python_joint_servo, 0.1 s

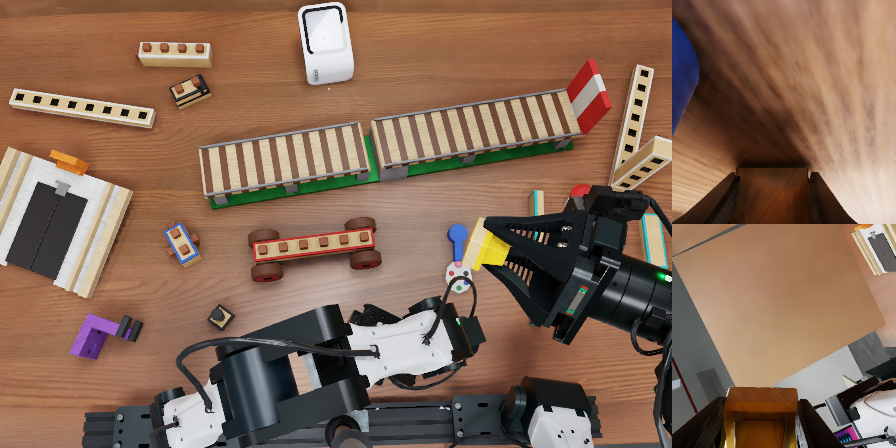R joints -8 45 78 -61 -71 90, 151 -106 456, 45 88 -15, -46 9 -88, 30. L joints -73 121 72 -67 -18 33, 123 8 17, 18 46 -87, -93 37 0, 31. Camera 22 33 910, 31 -2 -95, -3 -100 1
right.servo_j([-0.148, 0.790, 1.354, -1.068, -1.245, 1.569])
right.gripper.move(0.030)
left.servo_j([-1.275, 2.113, 1.252, -1.161, -0.321, 0.574])
left.gripper.move(0.031)

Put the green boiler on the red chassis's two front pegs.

right.servo_j([-0.147, 0.800, 1.350, -1.073, -1.247, 1.559])
right.gripper.move(0.000)
left.gripper.move(0.000)
